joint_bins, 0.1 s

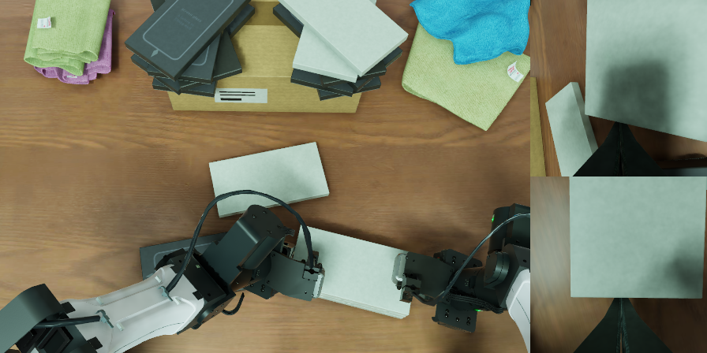R joints -15 70 28 -48 -25 -92, 161 -222 44, 10 41 -91, 97 -24 0, 0. L joints -49 90 32 8 5 62, 230 -22 48, 37 -53 -77, -82 20 -54, 0. Camera 32 11 904, 35 0 -94, 0 -100 0

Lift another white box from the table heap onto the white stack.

127 128 128 128 130 127 0 129 128 128 127 126 128 0
